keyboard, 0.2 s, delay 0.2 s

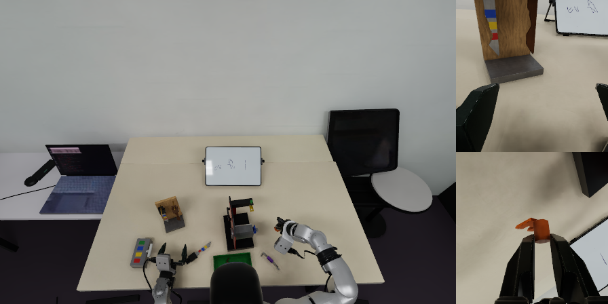R 193 905 390, -29 85 44, -83 -45 33, 14. L -236 950 333, 12 9 99, 99 -8 -11, 82. Camera 1009, -1 75 67, 100 2 0

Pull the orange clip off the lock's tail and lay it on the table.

R> d5 f17 i4 q2 l11 x14
